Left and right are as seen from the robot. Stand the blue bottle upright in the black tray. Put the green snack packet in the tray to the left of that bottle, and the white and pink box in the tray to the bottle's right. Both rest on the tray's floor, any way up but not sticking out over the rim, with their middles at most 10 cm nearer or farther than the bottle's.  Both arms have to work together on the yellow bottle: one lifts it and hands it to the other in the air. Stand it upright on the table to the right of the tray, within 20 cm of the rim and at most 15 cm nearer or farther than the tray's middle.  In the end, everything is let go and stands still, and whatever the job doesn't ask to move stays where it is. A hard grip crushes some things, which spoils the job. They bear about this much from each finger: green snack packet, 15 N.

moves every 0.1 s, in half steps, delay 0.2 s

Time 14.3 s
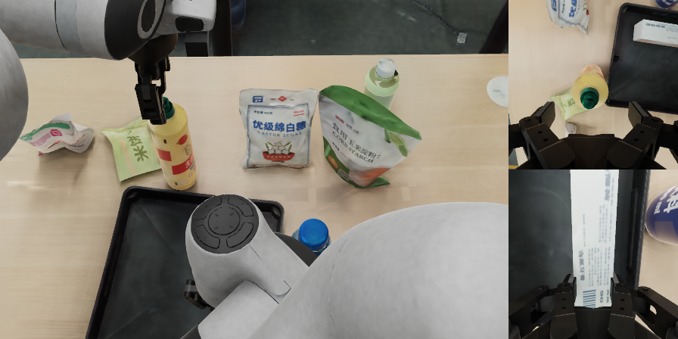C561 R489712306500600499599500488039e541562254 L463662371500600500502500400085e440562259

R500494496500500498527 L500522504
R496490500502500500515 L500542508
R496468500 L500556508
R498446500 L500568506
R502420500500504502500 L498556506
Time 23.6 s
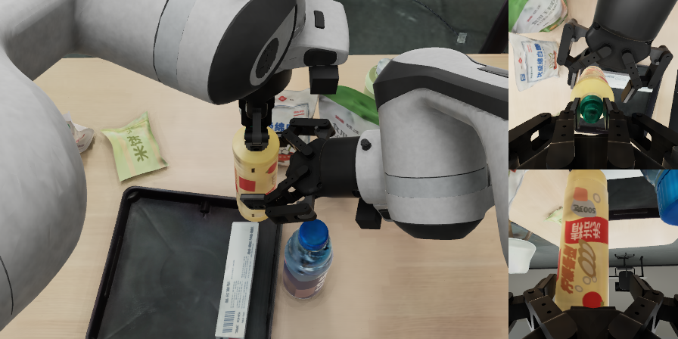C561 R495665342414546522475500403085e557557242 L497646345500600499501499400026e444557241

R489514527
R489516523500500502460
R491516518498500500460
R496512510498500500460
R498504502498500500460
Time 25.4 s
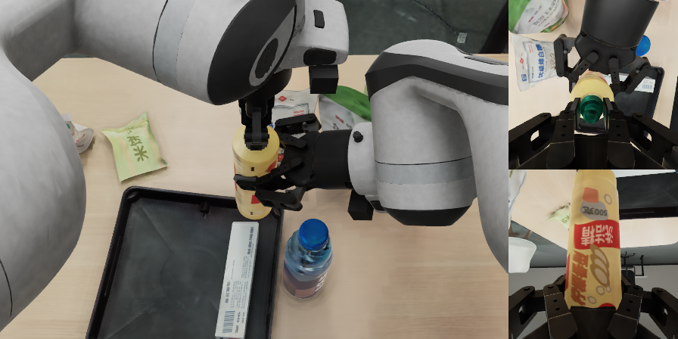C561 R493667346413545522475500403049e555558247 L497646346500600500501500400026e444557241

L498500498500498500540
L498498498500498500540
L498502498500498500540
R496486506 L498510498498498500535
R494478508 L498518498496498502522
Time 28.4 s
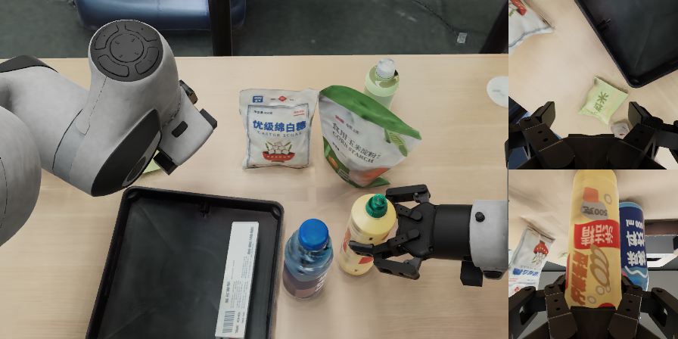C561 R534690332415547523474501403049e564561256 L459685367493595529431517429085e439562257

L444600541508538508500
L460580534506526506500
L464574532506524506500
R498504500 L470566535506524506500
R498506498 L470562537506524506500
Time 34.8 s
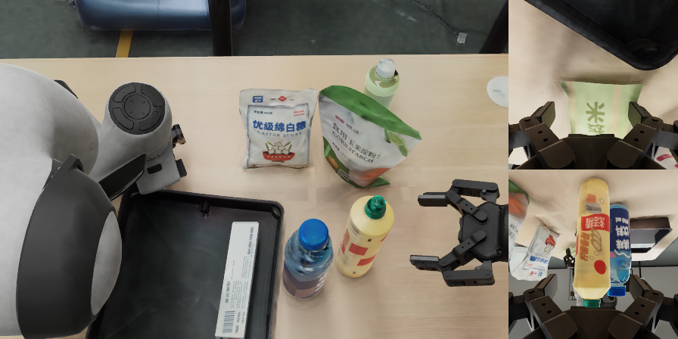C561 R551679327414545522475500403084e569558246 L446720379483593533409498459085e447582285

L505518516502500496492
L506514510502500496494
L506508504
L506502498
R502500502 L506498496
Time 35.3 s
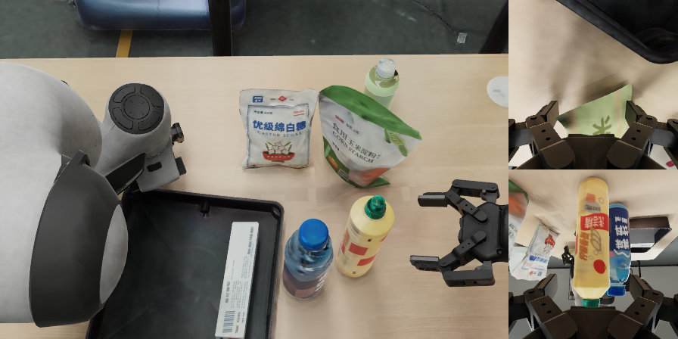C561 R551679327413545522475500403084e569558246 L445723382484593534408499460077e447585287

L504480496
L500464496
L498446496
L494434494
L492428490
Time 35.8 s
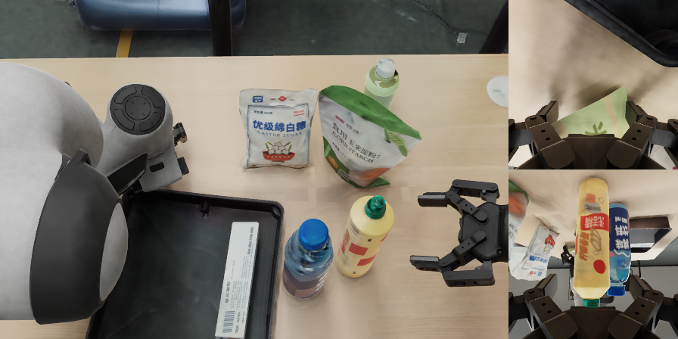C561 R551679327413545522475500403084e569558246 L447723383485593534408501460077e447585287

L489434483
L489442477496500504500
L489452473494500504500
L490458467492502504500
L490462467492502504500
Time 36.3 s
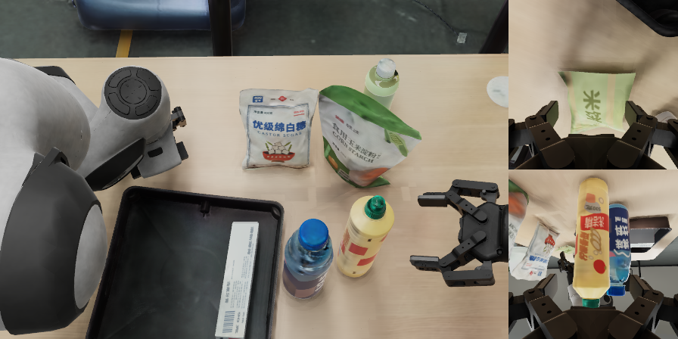C561 R551679327413545522475500403084e569558246 L447715386486592537409503459077e444581285

L490460465494502504500
L490460465494502504500
L490464465494502504500
L490470465494502504500
L490474465494502504500
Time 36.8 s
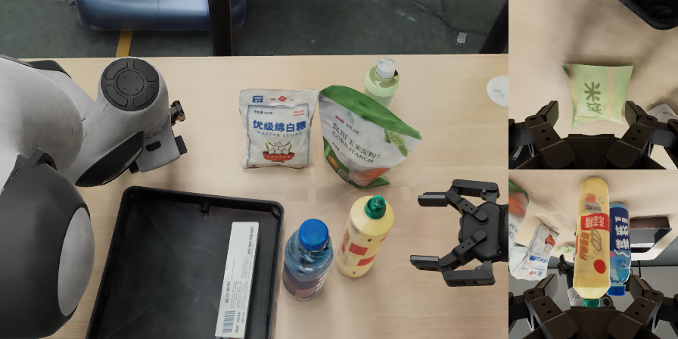C561 R551679327413545522475500403084e569558246 L447711386486592537409503459077e443579283

L490478465492500504500
L490480467492500504500
L492480468492502504500
L493478474496502504500
L495480480
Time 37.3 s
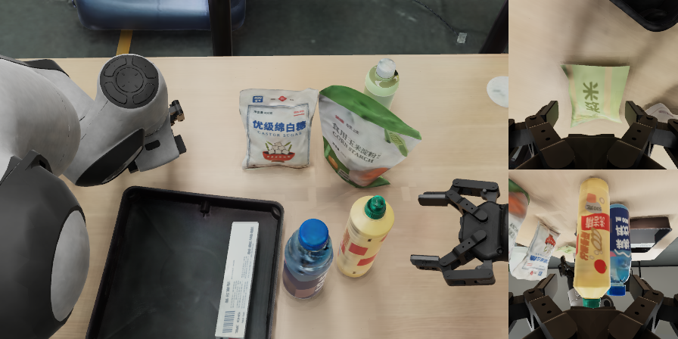C561 R551679327414545522475500403084e569558246 L447710385486592535409502459077e443578282

L497486488
L498496496
hold
L500506506
L502508508
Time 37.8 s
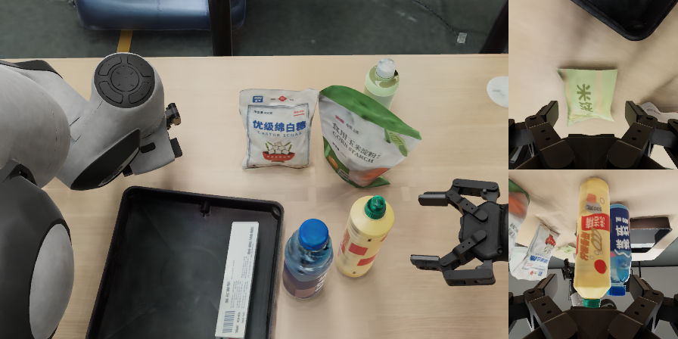C561 R551679327414545522475500403084e569558246 L446707381485593534409500459077e442575278

L502506508
L500506508
L500506508
L498506508
L500508508
L500506508
L502506508
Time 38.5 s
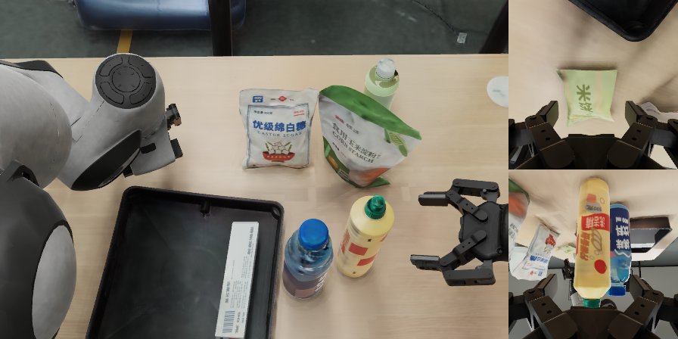C561 R551679327414545522475500403084e569558246 L446707381485593534409500460077e443575278

L502502510
L502500508
L502500506
hold
hold
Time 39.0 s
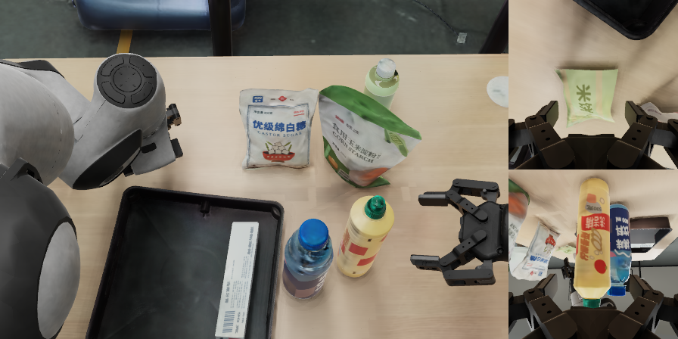C561 R551679327414545522475500403084e569558246 L446708382484593534409499460077e443575279

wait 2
L500502504502498498507
L496504508504498496507
L493508514504498496506
L491510516506498496500
L491512518506498494500
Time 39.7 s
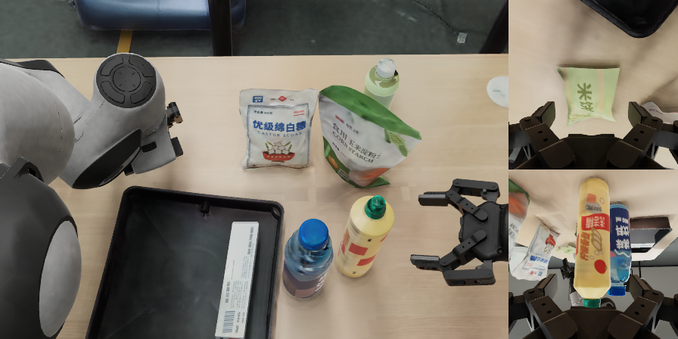C561 R551679327414545522475500403084e569558246 L446708383485593535409500459084e443576279

L491512520506498494500
L491510518506498496500
L491508518506498494500
L489508517508496494500
L489508519510496492500
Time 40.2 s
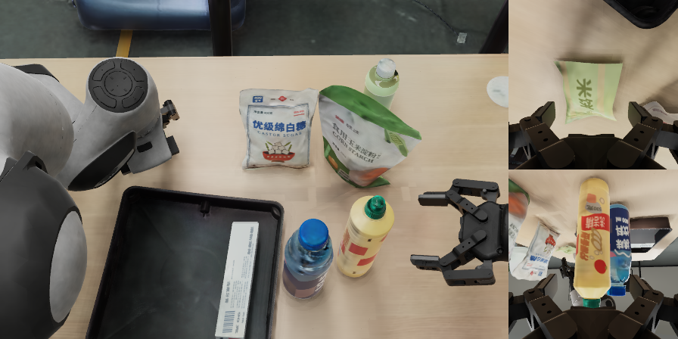C561 R551679327414545522475500403084e569558246 L444710385487592537409504458084e443578282

L489510519512496493500
L491510518512496493500
L493512518510498492500
L497508514508498494500
L495508514506500496500
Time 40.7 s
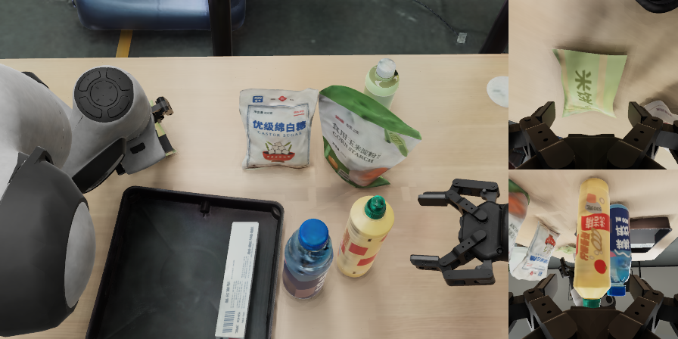C561 R551679327414545522475500403084e569558246 L442712388490590543411512455084e443580284

L493506516
L493506518504500498500
L493506518
L493506514
L494504508
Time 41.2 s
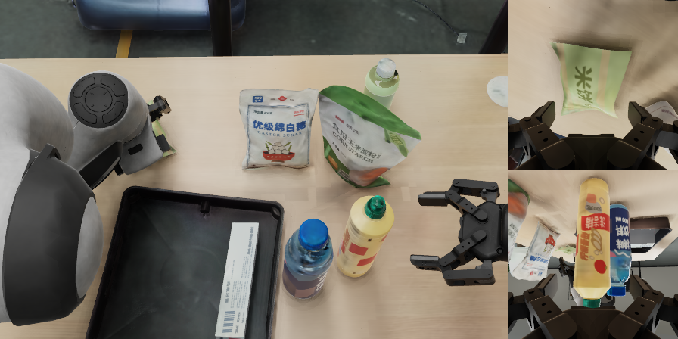C561 R551679327414545522475500403084e569558246 L441713390491589545412514455084e444582286

L494508506
L496512504
L496514504
L496516504
L496518504
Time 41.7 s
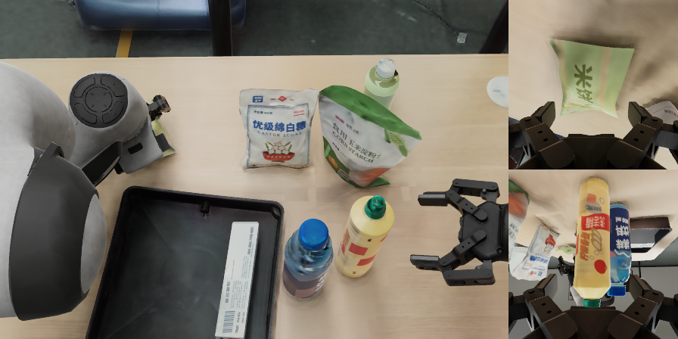C561 R551679327414545522475500403084e569558246 L441714391491588546412514455084e444584287

L498520504
L498520504
L500518504
L504518506
L506518506
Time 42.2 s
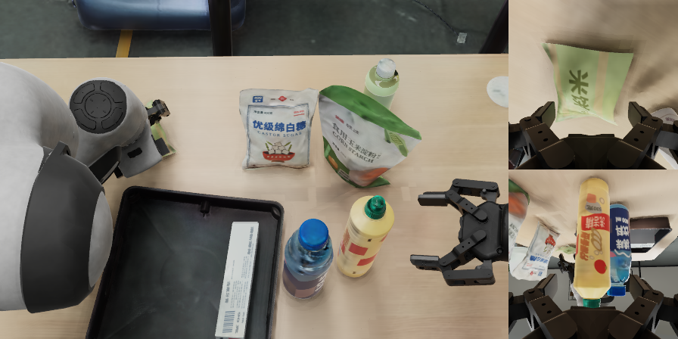C561 R551679327414545522475500403084e569558246 L440717391491589546412515455084e444586289

L506512506
L510510508
L512506509
L513504511502500502500
L515504511500500504500
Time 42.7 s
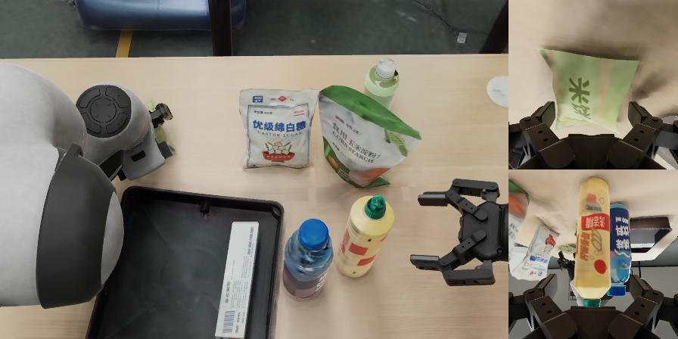C561 R551679327414545522475500403084e569558246 L441720392491589546412515455084e446588290

L513504511
L512506509496498510500
L508510508491496516500
L504508506491496516500
L506508508491496518500
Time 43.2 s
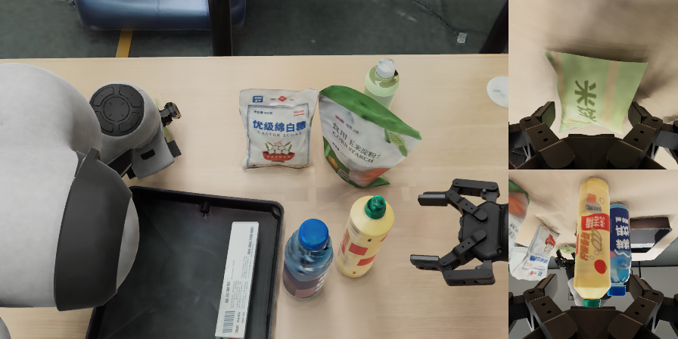C561 R551679327414545522475500403084e569558246 L444721393490588546411512456084e448589291

L504510506489498519500
L500508506491498518500
L498506506493498512500
L496504504496498506500
L492504502
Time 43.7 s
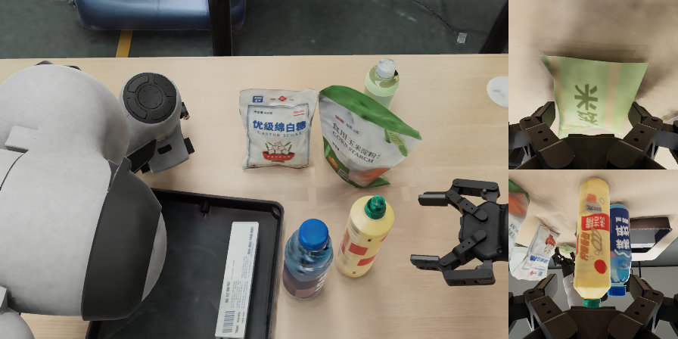C561 R551679327414545522475500403084e569558246 L447722394481589541410501456084e453590290

L490502500500496500500
L490502500
L490500500
L494502500
hold
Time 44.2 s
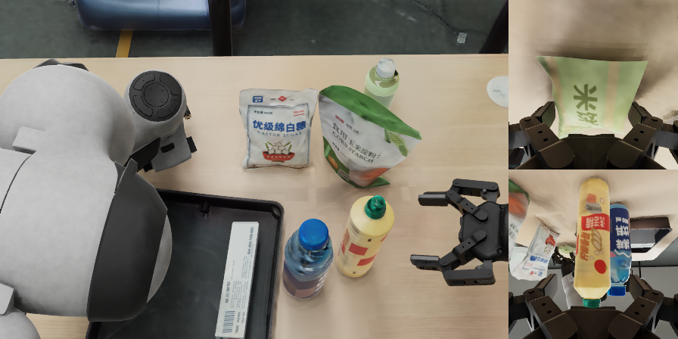C561 R551679327414545522475500403084e569558246 L446722395479589540410499455084e454591291

hold
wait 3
L500498500500500498493
L500500500500500498493
L500500500500500500494
L500502496
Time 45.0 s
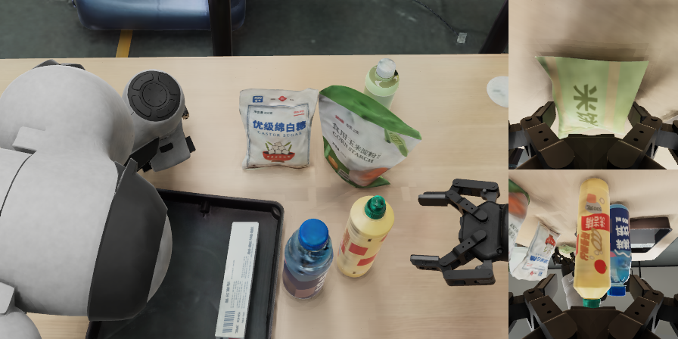C561 R551679327414545522475500403084e569558246 L446722395479589540411500454077e454591291

L500502496
L500502496
L500502496
L500502496
L500502496
L500502496
L500502496
L500502496
L500502496
hold
L500486496
L500472496
L500446496
L500422496
L500402496
L502394494
L500414490
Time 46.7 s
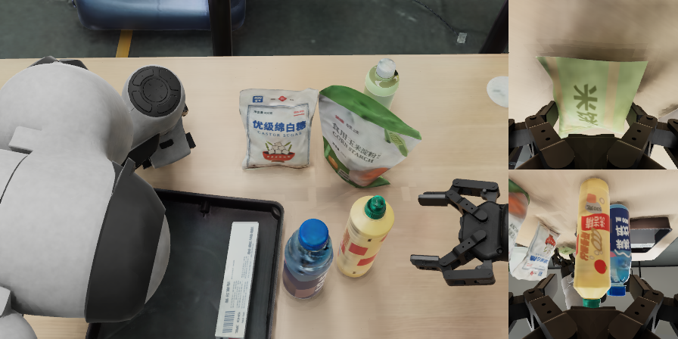C561 R551679327414545522475500403084e569558246 L446720396478589540411499454077e453590290

L499438486
L499462486
L501476486
L500480490
L502478492
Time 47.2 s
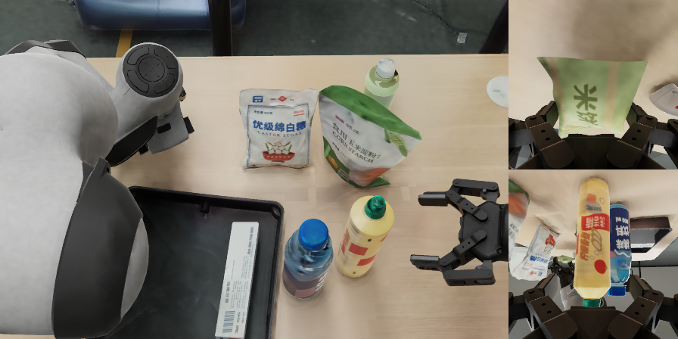C561 R551679327414545522475500403084e569558246 L446710396478589541412499453077e451583285

L500476496
L498480496
L498486496
L500496496
L502504498
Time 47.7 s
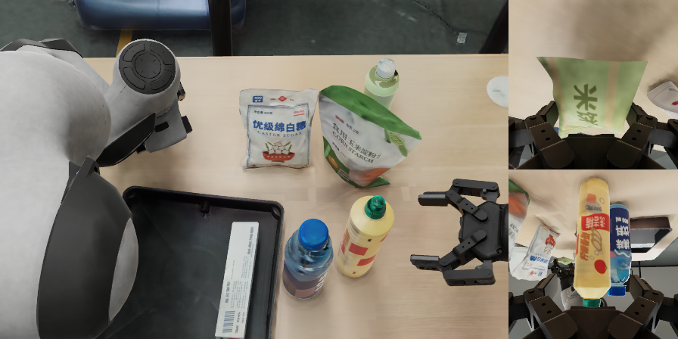C561 R551679327414545522475500403084e569558246 L446707395479589540411500455077e450582284

L502508500
L502506502
L500504504
L500504506
L500504506
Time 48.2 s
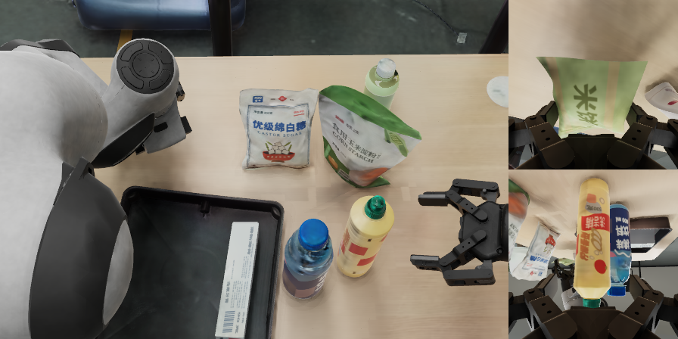C561 R551679327414545522475500403084e569558246 L446707394479589540411500454077e449581283

L500504506
L500504506
L500504506
L500504506
L500504506
L500504506
L500502506
L500502506
L500500506
L500500506
L500500504
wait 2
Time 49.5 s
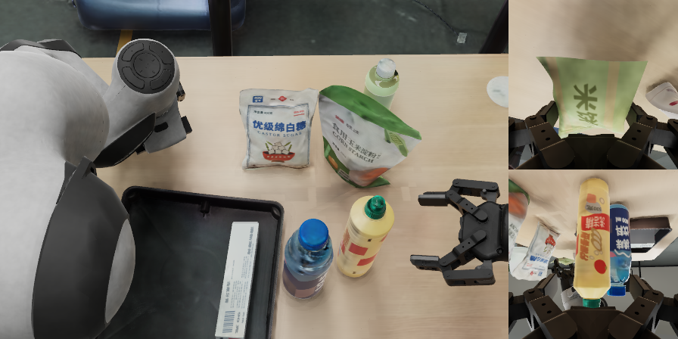C561 R551679327414545522475500403084e569558246 L446708394479589540411499455077e450581284

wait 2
L505488482500498498500
L512476465500496498500
L517472439500488498500
L520468411500482498500
L519470389498478498500
L516472375498476500500
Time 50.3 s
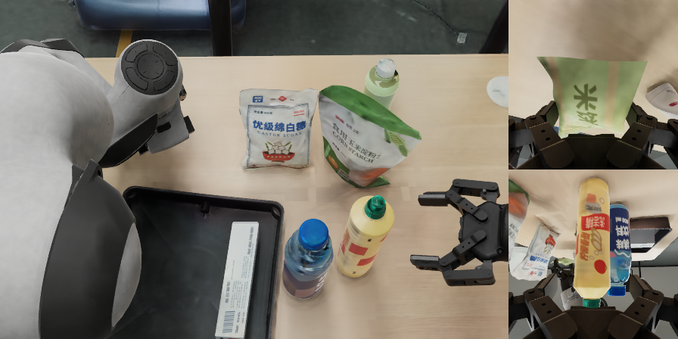C561 R551679327414545522475500403084e569558246 L447707393478589540412500452077e451581282

L510478368498476500500
L506482368498476500500
L504488370496476500500
L502490370496476500500
L502492372496476500500
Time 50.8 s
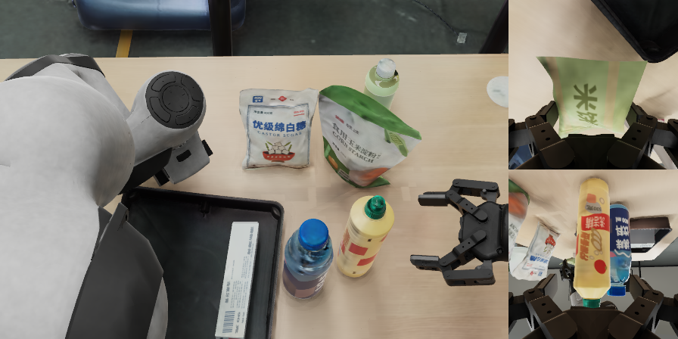C561 R551679327414545522475500403084e569558246 L450706377472589537420501439077e457574273

L502492374498476500500
L504492374498478498500
L504492374498478498500
L506492374498478498500
L504492374498478498500
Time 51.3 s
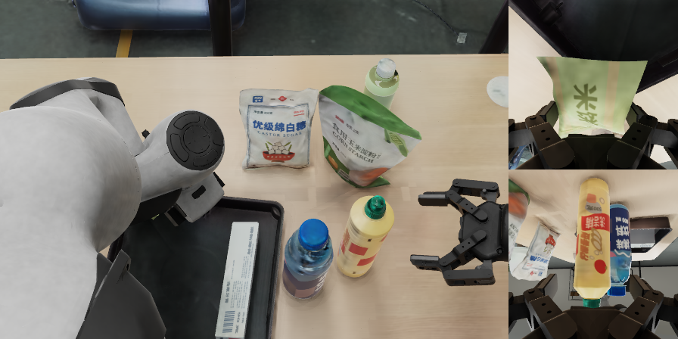C561 R551679327414545522475500403084e569558246 L452707360466589532431500428077e458569265

L506492374498478498500
L506492374498478498500
L506492376500478498500
L506492378500478498500
L506492378500478498500
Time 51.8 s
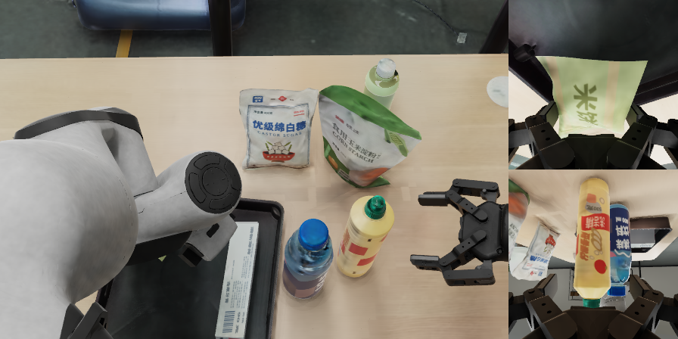C561 R551679327414545522475500403084e569558246 L453709342462589525443499418077e456565258

L506492378500478498500
L506496380500482498500
L508498384500484498500
L506498408500490498500
L504508428
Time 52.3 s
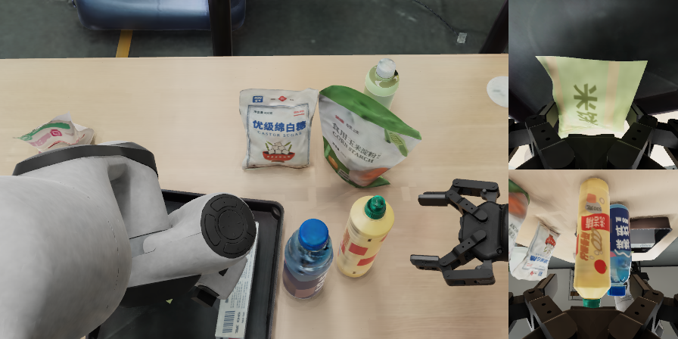C561 R551679327414545522475500403084e569558246 L455711325459589519457499410077e453562252

L501516446
L500522454
L502520462
L503526470
L505528476
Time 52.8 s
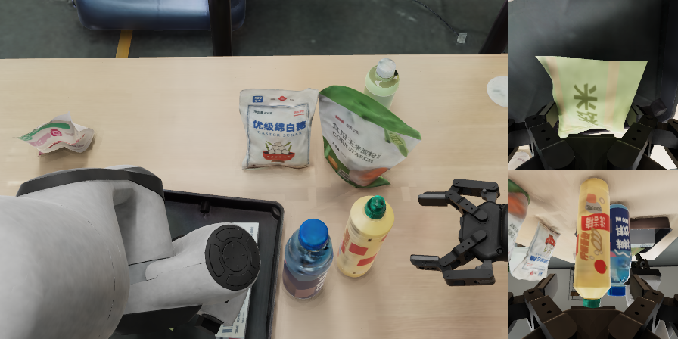C561 R551679327414545522475500403084e569558246 L455713316458589517461499408077e452561251

L503532478
L503534480
L503530480
L503530484
L505528486
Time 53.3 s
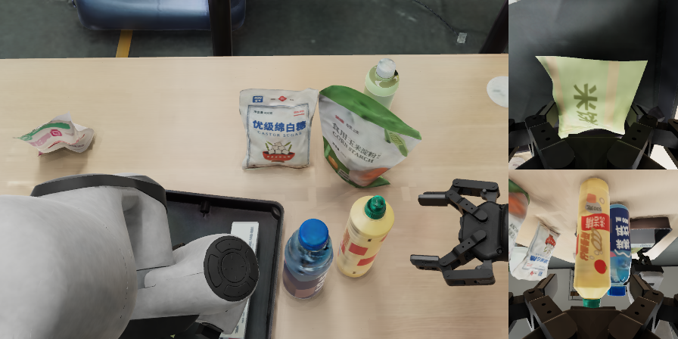C561 R551679327414545522475500403084e569558246 L455716314458589517461499408077e454562252

L505522488
L504518490
L506512492
L506510492
L506508492
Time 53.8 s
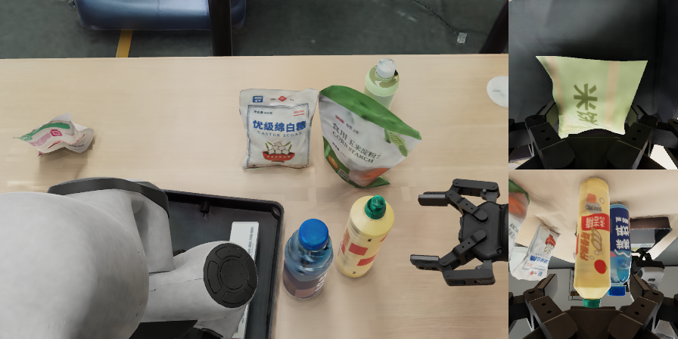C561 R551679327414545522475500403084e569558246 L454719313458589516461499408077e457563254

L506508492
L504508492
L502508492
L498504494
L496502498
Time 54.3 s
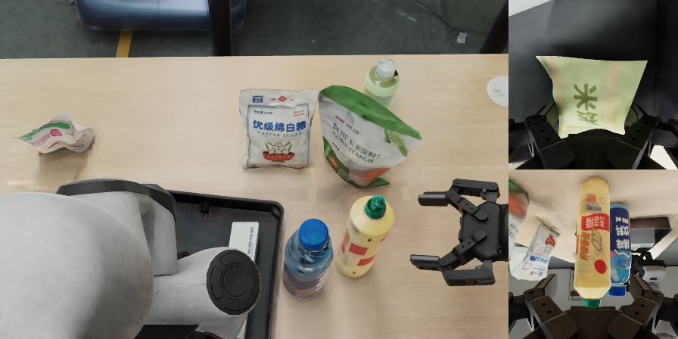C561 R551679327414545522475500403084e569558246 L456720313458589518460500408077e457563254

hold
hold
hold
hold
hold
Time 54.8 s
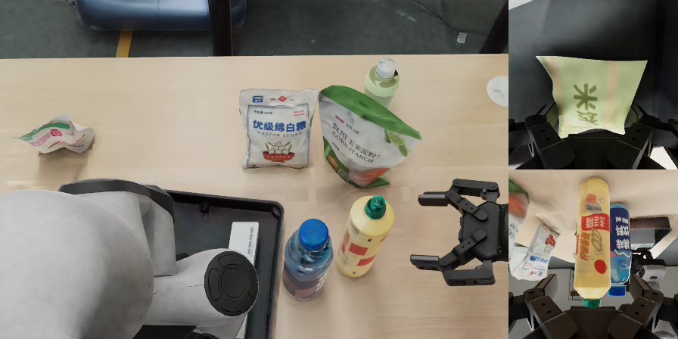C561 R551679327414545522475500403084e569558246 L455720312459589518460499408077e457564255

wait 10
L502496498500500500507
L502496498500500500507
L502496498500500500507
L502494498
L502472498
L500450498
L502412498
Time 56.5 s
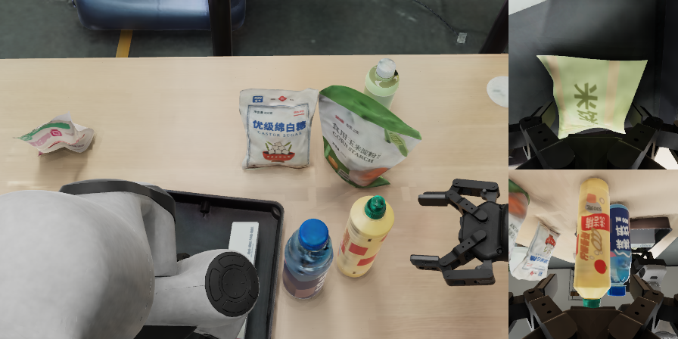C561 R551679327414545522475500403084e569558246 L455720312459589518459499409085e456563254

L504382496498498498500
L522360493494498490500
L538352492491498482500
L553366491489498477500
L561384491489498475500
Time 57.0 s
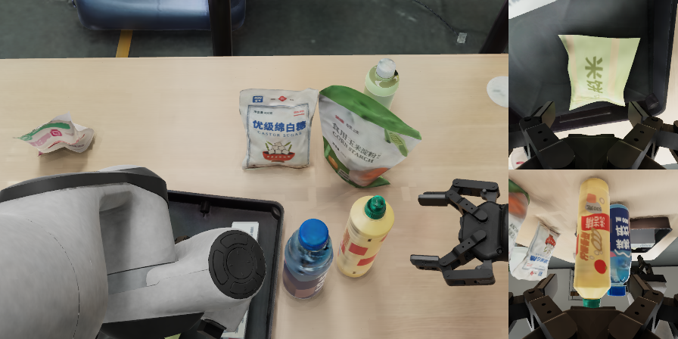C561 R551679327414545522475500403084e569558246 L457705315459589518459500409085e444558245

L565410491489498479500
L568426497489498483500
L574438506489498485500
L578442512489498487500
L581448516489500487500
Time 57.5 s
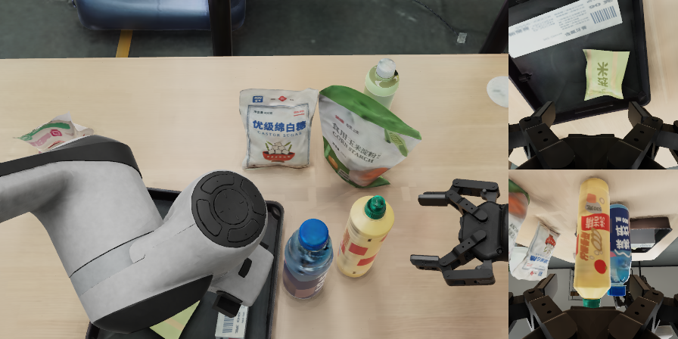C561 R551679327414545522475500403084e569558246 L469686314473595514459502409085e425556232

L583450518489500487500
L585452518489498487500
L585456520489498487500
L587458522489498487500
L587462524489498489500
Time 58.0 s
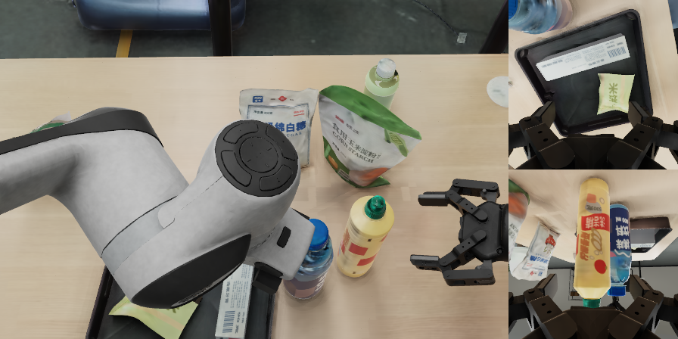C561 R551679327414545522475500403084e569558246 L484675316484598510459502409085e425556232

L589468526488498491500
L591472528488498491500
L569486523490500496500
L565494523490500498500
L561498521490498498500
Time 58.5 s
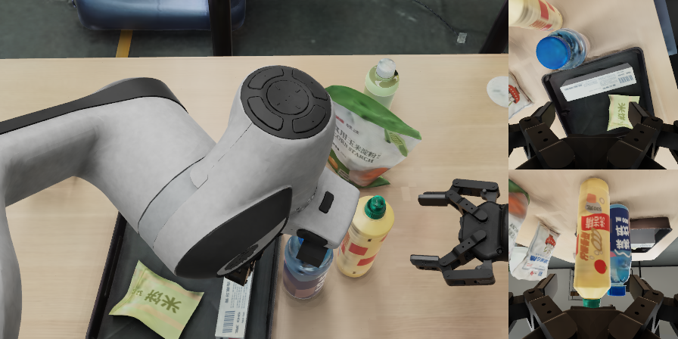C561 R551679327414545522475500403084e569558246 L499666318495600506459503409085e428556233

L561498521490498498500
L547500518492498500500
L543508518494500500500
L539514516494500500500
L539516514494500500500
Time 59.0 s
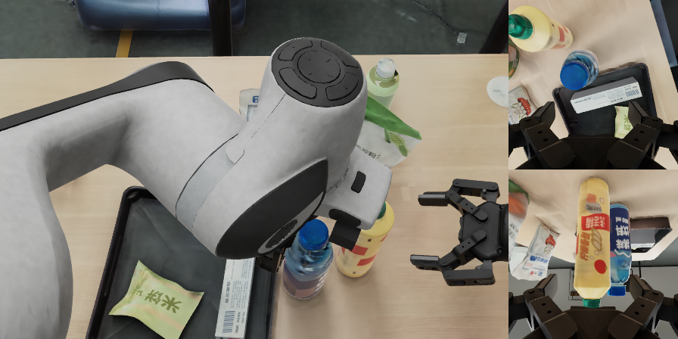C561 R551679327414545522475500403084e569558246 L507664320499600503459503409085e434556236

L537516516494500500500
L537516516
L531520516
L527526515
L525530515496498500500
